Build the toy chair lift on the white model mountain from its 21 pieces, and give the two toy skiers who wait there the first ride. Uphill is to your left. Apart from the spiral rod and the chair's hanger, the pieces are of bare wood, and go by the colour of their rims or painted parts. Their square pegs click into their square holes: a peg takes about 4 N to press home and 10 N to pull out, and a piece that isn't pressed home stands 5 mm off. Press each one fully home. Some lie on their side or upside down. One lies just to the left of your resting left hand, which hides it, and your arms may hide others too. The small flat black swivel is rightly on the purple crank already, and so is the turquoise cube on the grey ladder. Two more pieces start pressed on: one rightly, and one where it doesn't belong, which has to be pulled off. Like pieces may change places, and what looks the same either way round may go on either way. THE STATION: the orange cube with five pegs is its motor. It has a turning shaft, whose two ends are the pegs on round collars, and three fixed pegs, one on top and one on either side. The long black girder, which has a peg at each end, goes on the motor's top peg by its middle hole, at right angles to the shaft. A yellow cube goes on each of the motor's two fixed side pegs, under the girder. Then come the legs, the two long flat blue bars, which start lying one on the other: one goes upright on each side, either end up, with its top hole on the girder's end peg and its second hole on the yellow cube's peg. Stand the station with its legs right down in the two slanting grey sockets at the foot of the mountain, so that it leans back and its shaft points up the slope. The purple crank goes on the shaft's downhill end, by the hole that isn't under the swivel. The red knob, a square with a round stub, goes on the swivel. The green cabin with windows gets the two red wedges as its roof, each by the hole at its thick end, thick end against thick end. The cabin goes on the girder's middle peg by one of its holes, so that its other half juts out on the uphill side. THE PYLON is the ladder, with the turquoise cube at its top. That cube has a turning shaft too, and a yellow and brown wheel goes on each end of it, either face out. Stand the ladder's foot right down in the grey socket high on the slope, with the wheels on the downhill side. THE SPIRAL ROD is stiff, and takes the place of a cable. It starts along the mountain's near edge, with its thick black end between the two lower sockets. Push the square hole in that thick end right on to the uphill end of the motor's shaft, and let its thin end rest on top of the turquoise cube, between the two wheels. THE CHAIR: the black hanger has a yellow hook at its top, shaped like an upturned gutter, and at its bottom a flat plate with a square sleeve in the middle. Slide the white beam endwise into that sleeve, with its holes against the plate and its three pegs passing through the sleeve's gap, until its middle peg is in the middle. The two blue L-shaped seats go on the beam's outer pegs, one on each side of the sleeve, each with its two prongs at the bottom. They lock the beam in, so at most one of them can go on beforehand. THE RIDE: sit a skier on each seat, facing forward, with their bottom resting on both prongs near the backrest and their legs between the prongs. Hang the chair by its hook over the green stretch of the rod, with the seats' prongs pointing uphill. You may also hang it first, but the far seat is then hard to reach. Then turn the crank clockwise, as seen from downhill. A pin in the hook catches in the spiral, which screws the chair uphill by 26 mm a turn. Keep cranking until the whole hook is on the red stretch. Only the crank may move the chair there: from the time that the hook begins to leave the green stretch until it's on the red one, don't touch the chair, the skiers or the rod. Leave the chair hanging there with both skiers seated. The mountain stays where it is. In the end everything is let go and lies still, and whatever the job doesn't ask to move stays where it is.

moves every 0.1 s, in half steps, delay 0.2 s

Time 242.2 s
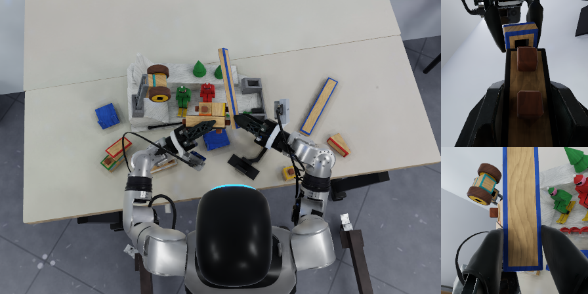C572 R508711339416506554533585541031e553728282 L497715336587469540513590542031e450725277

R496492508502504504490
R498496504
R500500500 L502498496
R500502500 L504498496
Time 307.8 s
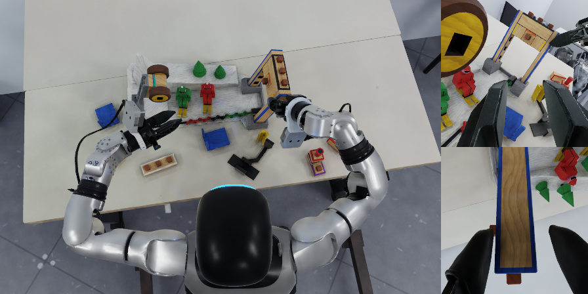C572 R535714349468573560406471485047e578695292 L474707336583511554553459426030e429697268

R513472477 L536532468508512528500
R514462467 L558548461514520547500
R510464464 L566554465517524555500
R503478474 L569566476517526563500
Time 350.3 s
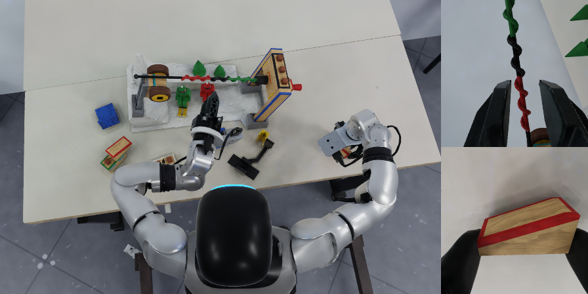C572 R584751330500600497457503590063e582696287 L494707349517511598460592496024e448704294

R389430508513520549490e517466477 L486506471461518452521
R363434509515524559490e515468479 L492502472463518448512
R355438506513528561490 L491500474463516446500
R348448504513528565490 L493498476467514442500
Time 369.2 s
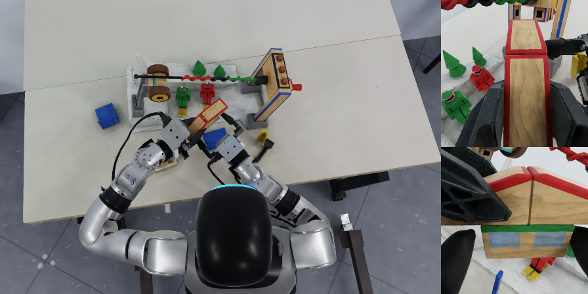C572 R490722339433490574574476563077e556730276 L487717335568530566566513426031e433709269

R502500502500500502484
R500500500500500502487
R500500500500500500487
R500500500500500500487
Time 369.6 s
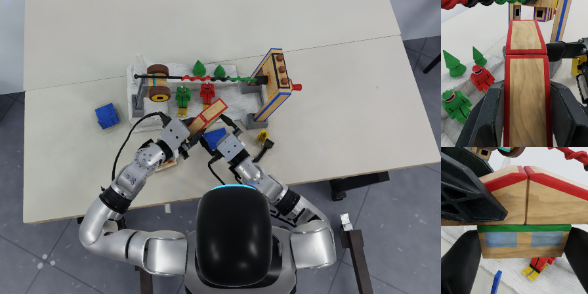C572 R490722339434490574574477563063e555730276 L487717335568530566566513426031e433709269

hold
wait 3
L500498500500500500515
L500498500500500500515
L500500500498500500511
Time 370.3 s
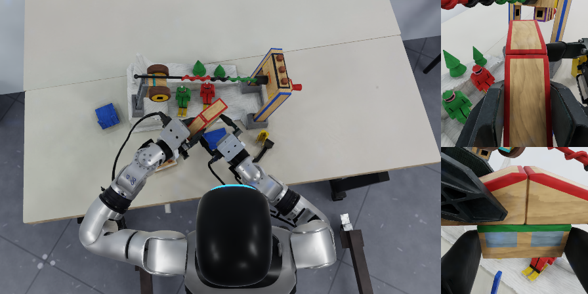C572 R490722340434490574574477563063e555730276 L487717335568530567566513426032e433709269

hold
hold
hold
hold
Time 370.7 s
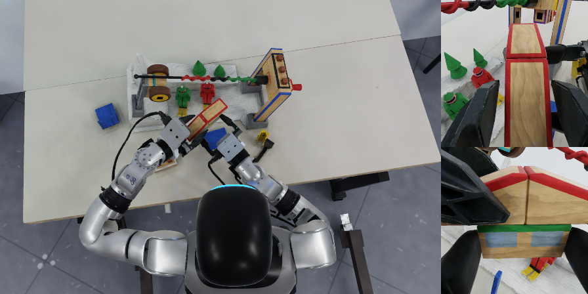C572 R490722340434490574574477563063e555730276 L488716335568530567566513426044e433709269

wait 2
R515480511504506494490 L492488494
R531462520509512488490 L485474485
R554440535511524485490 L479458479
R568430544511532485490 L479450475
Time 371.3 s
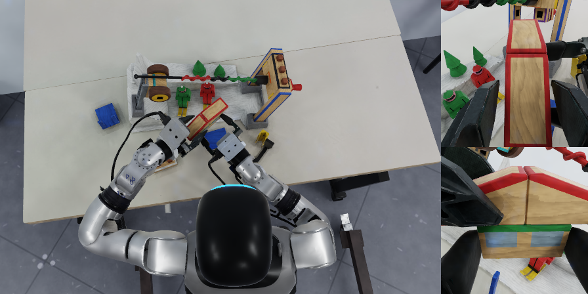C572 R491721340435490575575475562063e556730277 L487716335568531566566513426044e432708269

R583424555503542488490 L493446478502506500500
R595422561496548494490 L505444482502508502500
R605428566482552505490 L509462488500508500500
R611436566473552517490 L504486494
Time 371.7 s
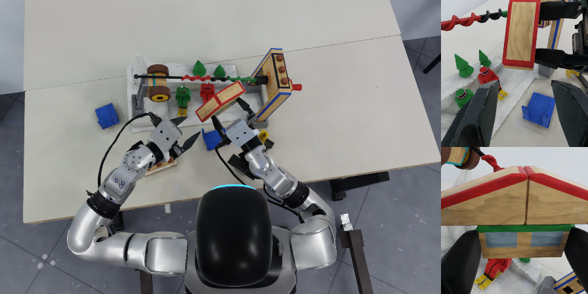C572 R502709348449491586582466546063e557727282 L484708331569531566565514425044e430702266

R607452564464544530490
R603468560460538536490
R593480555458528542490
R585490551457522546490
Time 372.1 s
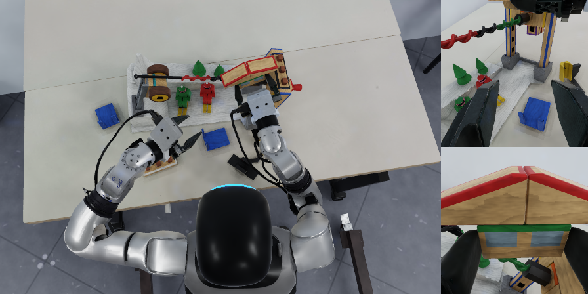C572 R519696359474499597595482525063e550722291 L485705330571531564563514423044e429700267

R558516537466514536490
R531538522475508527490
R507532510487502511490
R498514504496498504490
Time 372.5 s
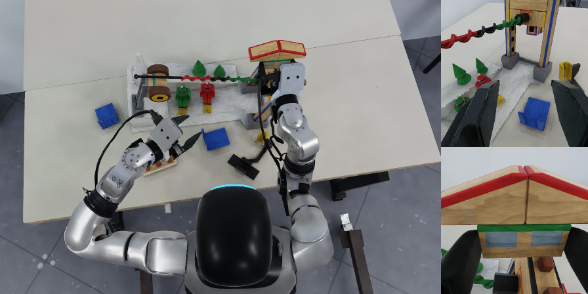C572 R532694367486514598599510513063e544716298 L485705330571531563563513423044e429700267

R494500504
R492498502
R492498502
R492498502
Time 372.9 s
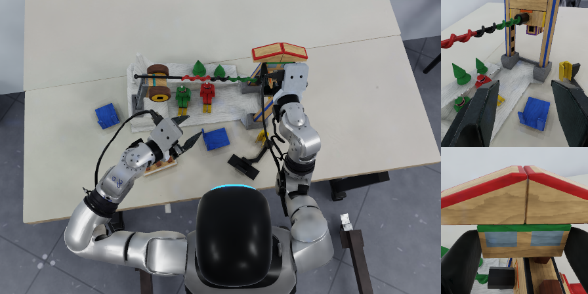C572 R533697367486518597598514511063e543717298 L485705330571531563563513423044e429700267

R492498502
R494496502
R496496500
hold
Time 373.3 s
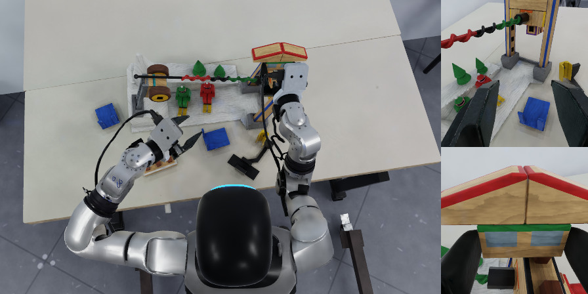C572 R533697367486518597598514511063e544717298 L485705330571531563563513423044e429700267

hold
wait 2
R506496500502500504490
R510494499502498508490
R510498499502498508490
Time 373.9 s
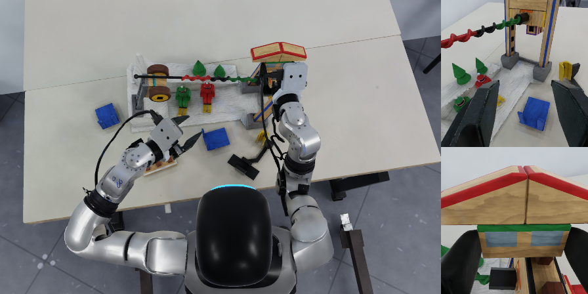C572 R532697368485518597598514512063e544717298 L485705330571531563563513423044e429700267

R510504499
R504510498
R504512498
R500514498
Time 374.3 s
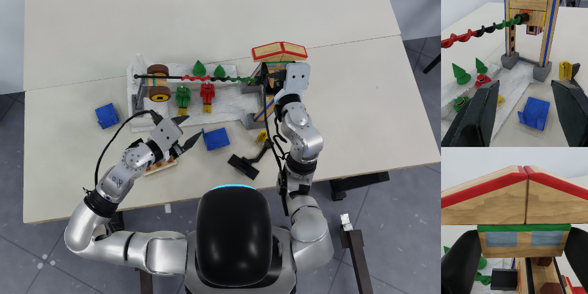C572 R533696367483516597598517514063e544717298 L485705330571531563563513423044e429700267

R498514500
R500514498
R504512496
R508512492
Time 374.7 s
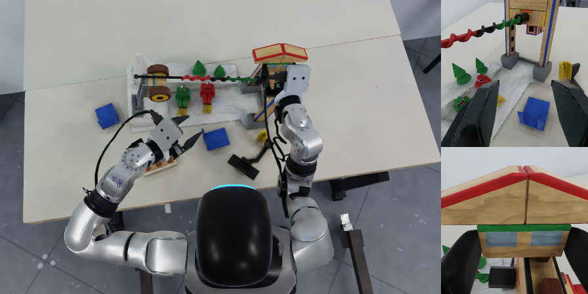C572 R533698367484516597598518514063e544718297 L485705330571531563563513423044e429700267

R510510493
R510512493e519508491
R510512493e519508491
R506510494504504508490
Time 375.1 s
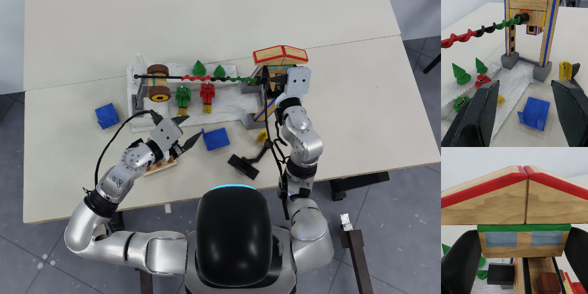C572 R534698366483515597597517514063e545719295 L485705330571531563563513423044e429700267

R504506498509506517490
R502504502515508523490
R502500504517508525490
R502500504513506517490
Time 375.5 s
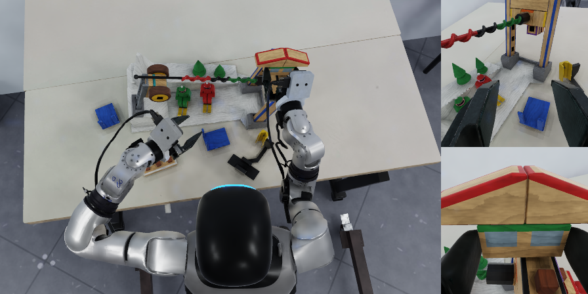C572 R534699366484509598596524513063e546722293 L485705330571531563563513423044e429700267

R502500502506504506490
hold
R502504500
R502504500
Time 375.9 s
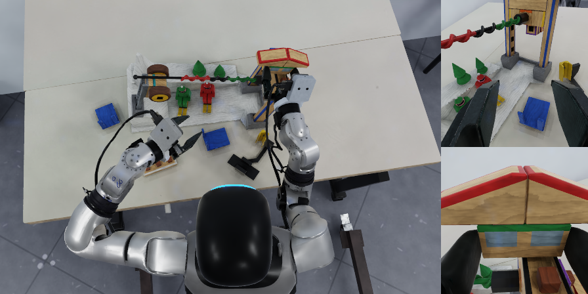C572 R534698366486503599594530512063e544724290 L485705330571531563563513423044e429700267

R502504500
R502504500
hold
hold
R498512498
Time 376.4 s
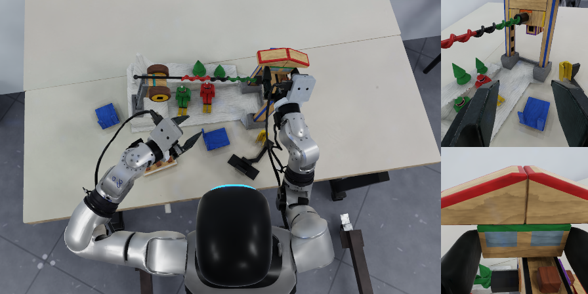C572 R534698366487503599595530512063e544724290 L485705330571531563563513423044e429700267

R492522498496498500490
R492524498496492500490
R490532499492488498490
R492534500490490497490
R490534499488492499490
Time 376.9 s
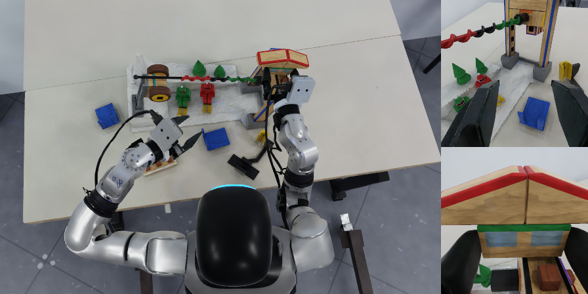C572 R534699366486502599594530513063e545725289 L485705330571531563563513423044e429700267

R492534500486502499490
R492532502484510499490
R494530500486508499490
R494526500490500497490
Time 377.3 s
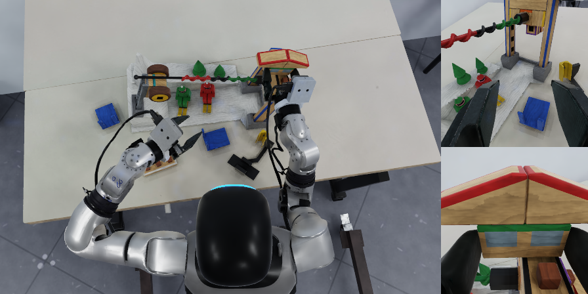C572 R534700366486502599594530513063e545725289 L485705330571531563563513423044e429700267

R498516498494496498490
R500506498498494500490
R502500498500496500490
R500492498504498502490
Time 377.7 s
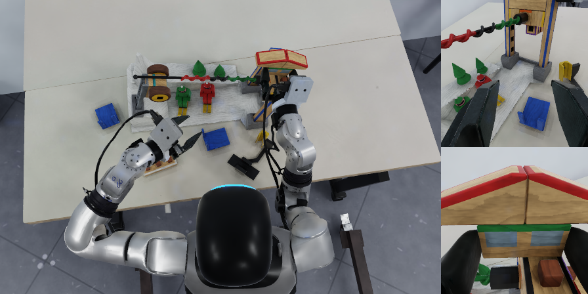C572 R534700366488503599595530511063e544725289 L485705330571531563563513423044e429700267

R500494498
R500496498
R500496498
R500496498
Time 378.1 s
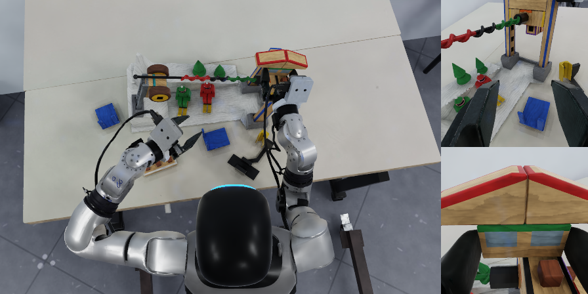C572 R534700366487503599595529512063e544725289 L485705330571531563563513423044e429700267

R500496498
R500496498
R498496500
R498496500
R498496500
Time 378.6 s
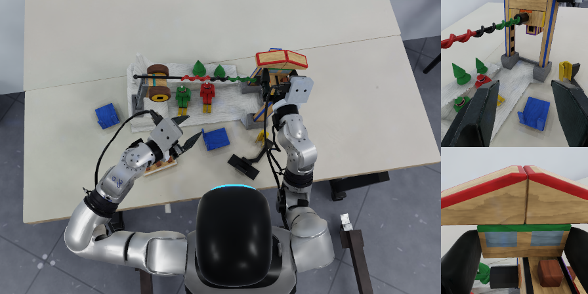C572 R534700366487503599595530512063e544725289 L485705330571531563563513423044e429700267

hold
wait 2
R500498500500500500515
R500498500500500500515
R500500500500500498511
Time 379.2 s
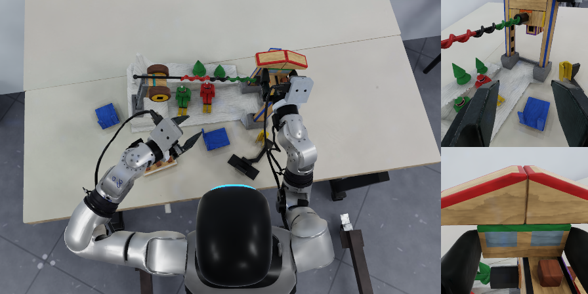C572 R534700366486503599595530512064e544725289 L485705330571531563563513423044e429700267

R504506500
R504506500
R504506500
R502506500
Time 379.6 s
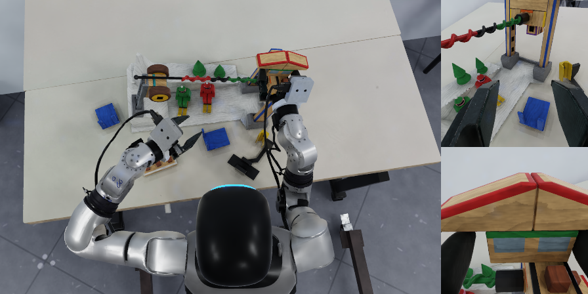C572 R533699366486501599594530513076e544725289 L485705330571531563563513423044e429700266

R502504500
R502504500
R505504478498502502500 L474506501501506512500
R508504458 L448514501505514522500
R507502440 L417518508510520539517
R505498438 L405516511514526545517
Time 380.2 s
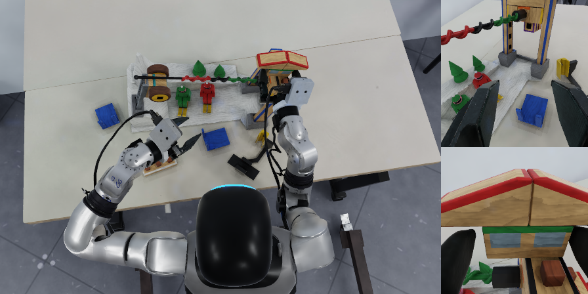C572 R534700364487503599595530512076e544726288 L483706329572534561560514421044e429699266

R500496458 L397520511515530553510
R497498480 L395526510513532557500
R496502496 L401534507511534559500
R496504498 L403536507509534561500
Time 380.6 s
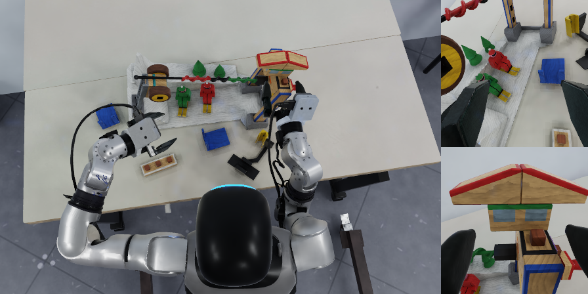C572 R536699355487502599595530511076e544728284 L468710331570549552541532415061e428695264

R496504498 L410542505507534560500
R496504500 L412546503505532560500
L418548502505532560500
L422546502505532560500
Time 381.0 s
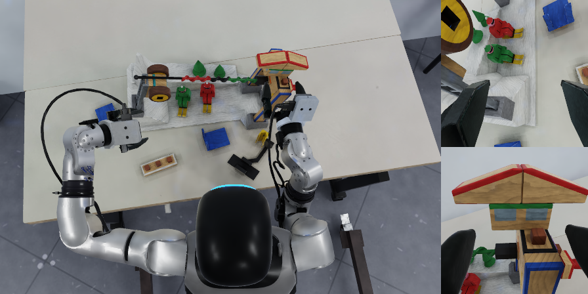C572 R535699355487502599595530512076e544728284 L451715333559569542505549413061e429695270

L428544504505534560500
L432544506505534560500
L438544507505534560500e516478539
Re512500501 L442544505505534560500e514474535
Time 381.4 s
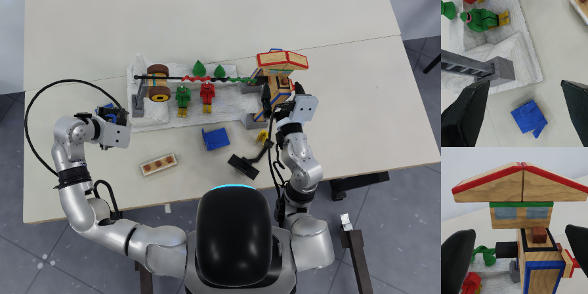C572 R535700355487502599595530512076e544728284 L440721335543582537476550417061e432696277

Re512500501 L450544503503534558500
L458544504501534556500
R496498498 L464538506503534556500
L466536508505534556500
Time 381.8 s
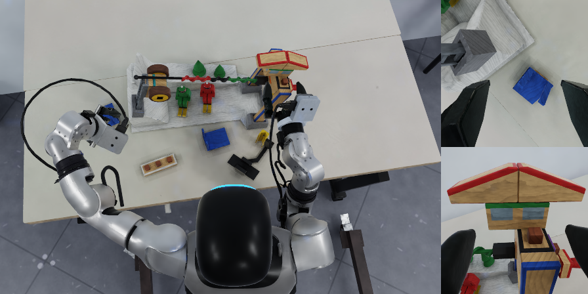C572 R536700355487502599594531511076e545728283 L431727337520591536444541428061e434693283

L471532512507536558500
L475528517509536559500
L485524521511534559500
L495522526511534557500
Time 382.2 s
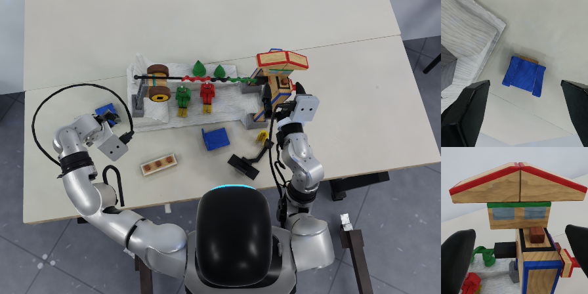C572 R536700355487502599594531511076e545728283 L426734338497593537421521442061e435693283

L499508520510524537500
L499496514507512518500
L502494508504504504500
L500494504
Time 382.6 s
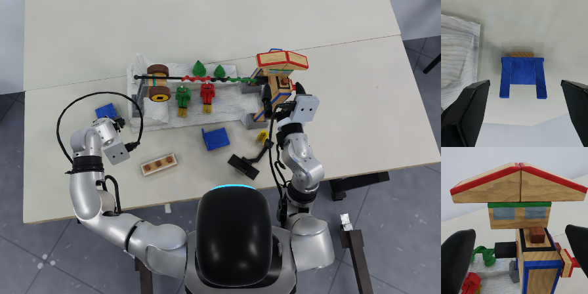C572 R536700355487502599594531512076e545728283 L424738341480588542410500457061e434696281

L500494504
L502494504
L500496504
hold
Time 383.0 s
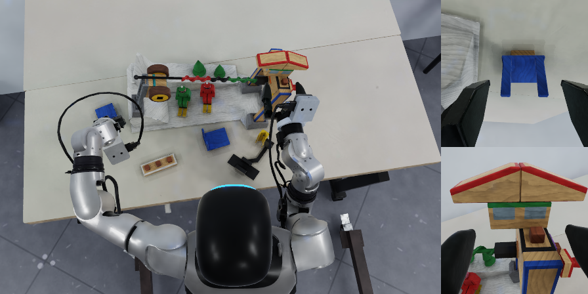C572 R536700355487502599594531512076e545728283 L424738341479588543409499458061e434696281

hold
hold
hold
L493512510502498500500
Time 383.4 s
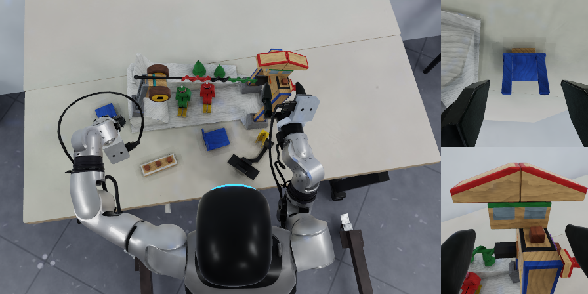C572 R536700355487502599594531512076e545728283 L424738341479588544409499458061e434696282

L489524517
L489526515502498502500
L487526509
L489524509
L491526510
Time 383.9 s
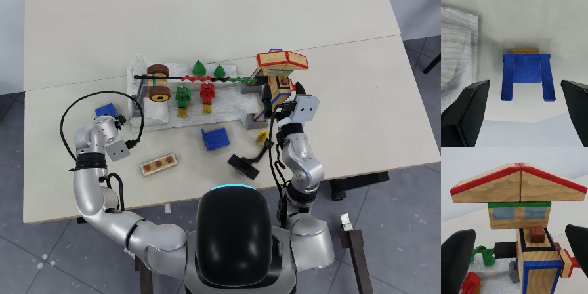C572 R536700355487502599594531512076e545728283 L424741344479587545409500458061e435697283

L491520510500498500500
L494514504
L494514504
L496514506
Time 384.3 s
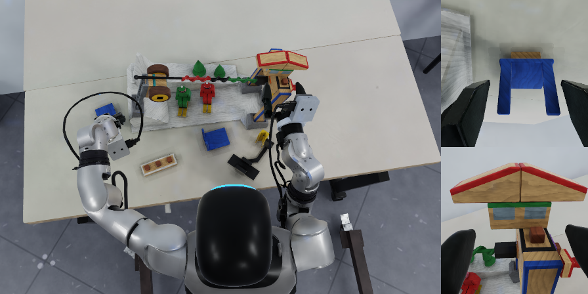C572 R536700355487502599594531512076e545728283 L422744346479587545409500458061e437698285

L496518506
Re512500499 L496514504
Re512500499 L498510502
L498504500
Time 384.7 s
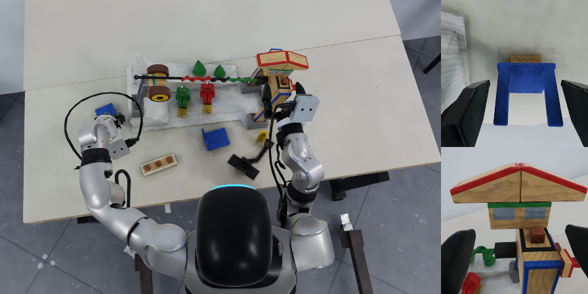C572 R536699355487502599595530511076e545728283 L422746347479586546409500458061e438698287

R500506502
R502506502
R502504500 L500502500500500502472
L500502500500500502472
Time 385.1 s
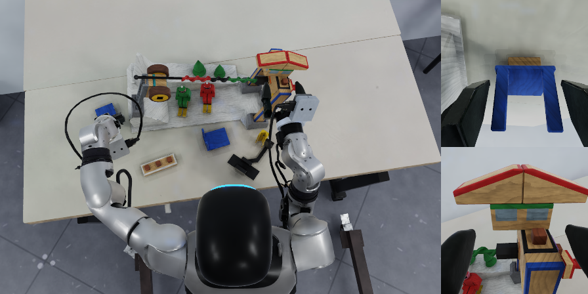C572 R535699355487502599594531512076e546728284 L421747347479586545410500457061e438698287

L502502500500500500484
L502502500500500500487
L502502500500500500487
L502502500500500500487
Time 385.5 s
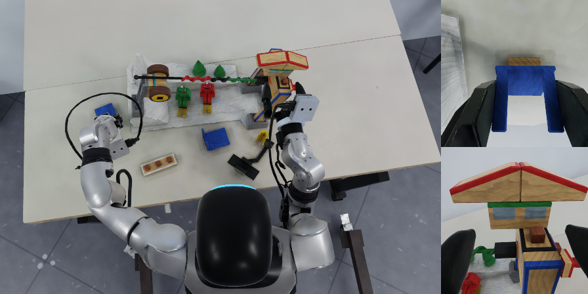C572 R536700355487502599594531511076e547728283 L421747347478586546410499457047e438698287

hold
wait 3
L500482500
L500464498
L500440498
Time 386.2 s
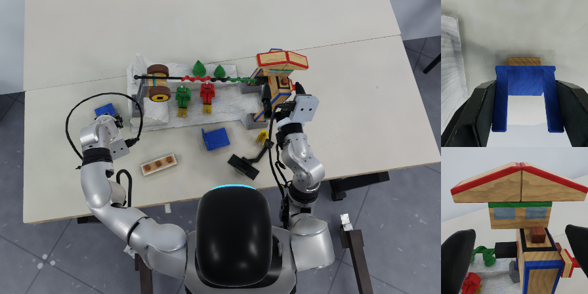C572 R536700355487502599594531512076e547728283 L421747347477586545410499457047e438698287

L498424500
L500410500
L500404498
L498406494
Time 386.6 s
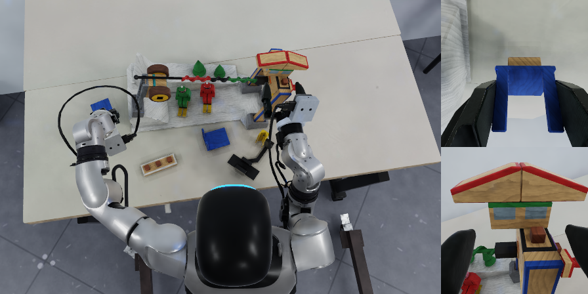C572 R536700355487502599594531512076e547728283 L421737347477586546410499457047e437694287

L496416492
L495432490
L493444490494498502490
L493472490492498502490
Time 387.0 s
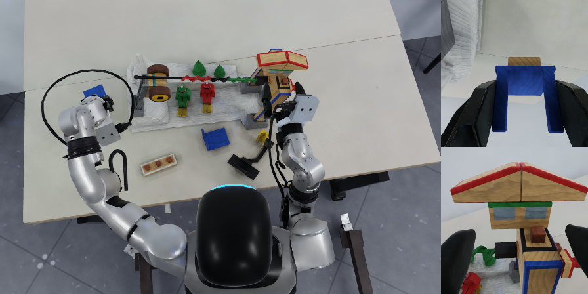C572 R536700355487502599594531512076e547728283 L422719348478585548409501458047e439685289

Re510498501 L494492492494498502490
Re510498501 L492506492
L496502496
hold
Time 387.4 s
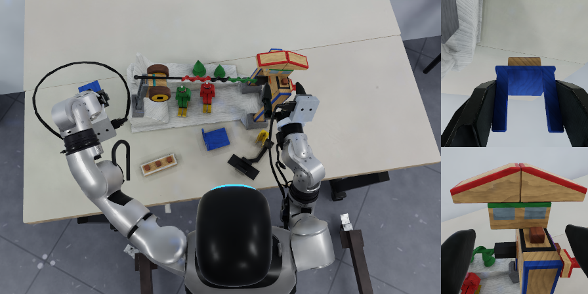C572 R536699355487502599595530512076e547728283 L421714347478586545410499457047e441680291

L500496500
hold
hold
hold
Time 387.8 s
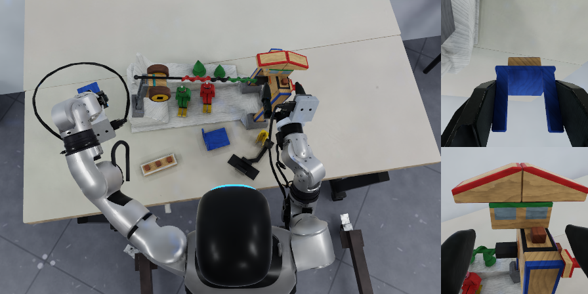C572 R535699355487502599594531512076e548728283 L421714347477586545410499457047e441681291

L500500500e500500500
L504502502502502500490e498504500
L508506506504502498490e496510498
L511510511508504494490e492516496
L515510515510504493490e490520493
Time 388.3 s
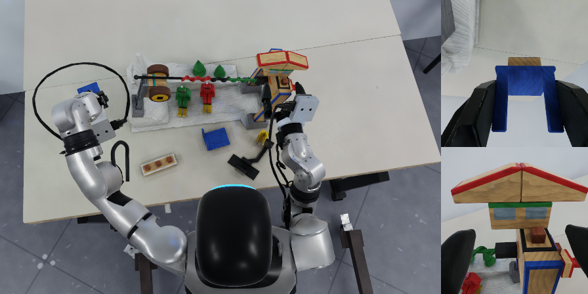C572 R536699355487502599594531512076e548728283 L421714347477586545410498457047e440681291

L517510515515504491490e489524489
L519508515517502489490e487530485
L519504513519502487490e483532481
L519498513523500487490e483532477
